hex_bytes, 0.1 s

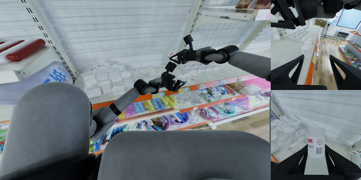R 253 259 549, -64 40 66, 72 0 70, 47. L 258 327 394, 93 13 33, 35 -17 -92, 77. Base. Camera 434, 0 72 69, 100 -1 0

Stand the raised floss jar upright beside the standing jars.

77483E76E7DC7F5811ABC83A7BD7EC8068157CA2188008007FB
